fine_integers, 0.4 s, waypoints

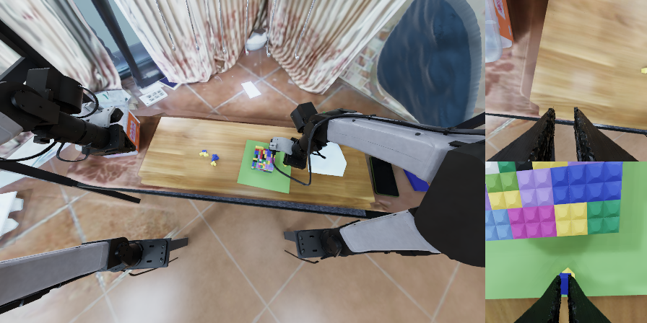R 279 -213 25, 1 16 -99, 94 -34 -4, 9. L 305 311 135, 22 -13 -97, 9 -98 15, 20. Camera 60 -23 555, 40 -4 -92, -5 -100 2
27941,-21321,2474,-24710,-17247,-1558,867,30464,31123,13480,29821,1576,3178,1993

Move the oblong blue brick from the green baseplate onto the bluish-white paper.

27945,-21347,6113,-24783,-17134,-1522,406,30464,31122,13470,29819,1574,3175,2038
